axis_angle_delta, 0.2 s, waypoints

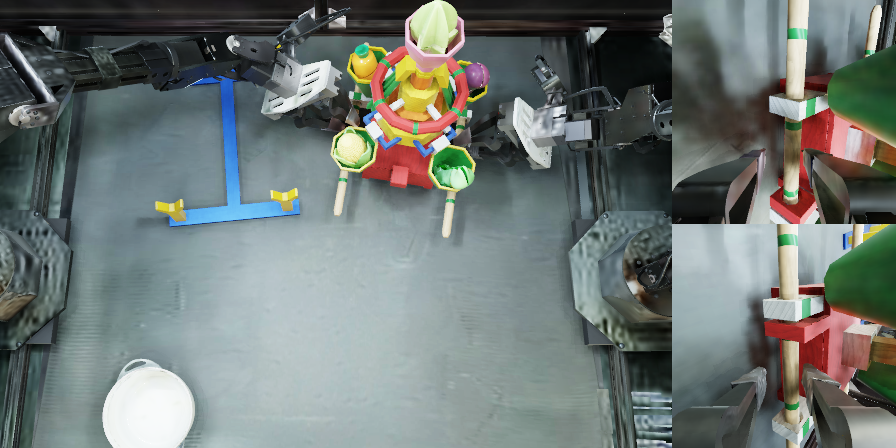R 205 -219 39, 13 80 -58, 13 57 81, 27. L 241 -39 40, -13 -75 -65, -8 -64 76, 27. Camera -151 -21 908, 26 0 -97, 0 -100 0

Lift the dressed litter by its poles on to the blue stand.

right position: 0.4 0.7 -0.1; rotation: 0.21 -0.90 0.37 1.2; gripper: 2.7
left position: -0.4 -0.9 0.1; rotation: -0.43 -0.51 -0.75 1.4; gripper: 2.7
